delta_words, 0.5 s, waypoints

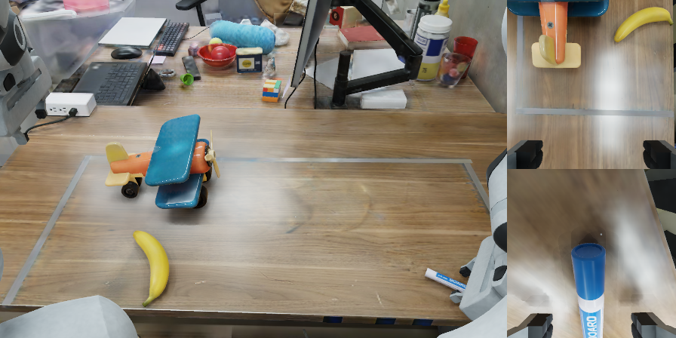R 412 714 500, -43 86 28, -56 -1 -83, 58. L -444 482 712, 3 100 -1, -3 -1 -100, 77. Camera 736, 0 64 77, 100 0 0

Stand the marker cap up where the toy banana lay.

R right 2 down 5 near 1 ccw 1 tipright 1 open 1 L right 0 open 1
